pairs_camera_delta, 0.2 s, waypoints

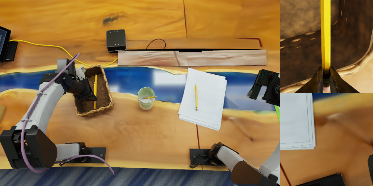R 452 14 587, 22 -13 97, 94 29 -17, 87. L -226 26 788, 34 14 93, 89 -38 -26, 6. Camera 851, -4 -37 -93

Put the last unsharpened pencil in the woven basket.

R: position x=+0 y=+0 z=+0 | L: position x=-10 y=+11 z=+28 rotation rx=+2.5 ry=-3.1 rz=+3.2 grip=-6
